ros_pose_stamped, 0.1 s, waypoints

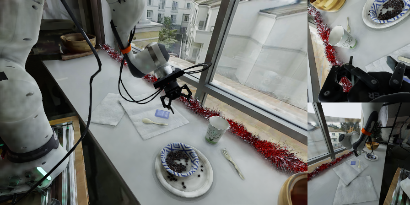R 583 20 106, 25 -68 -69, -80 25 -54, 87. Camera 179 -427 558, 38 71 -59, 90 -42 8
pose: {position: {x: 0.5832, y: 0.0197, z: 0.1062}, orientation: {x: 0.474, y: -0.788, z: 0.387, w: 0.074}}
gripper: {position: 0.0874}

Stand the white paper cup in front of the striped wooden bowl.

pose: {position: {x: 0.6133, y: 0.0076, z: 0.0940}, orientation: {x: 0.566, y: -0.680, z: 0.439, w: 0.156}}
gripper: {position: 0.0876}
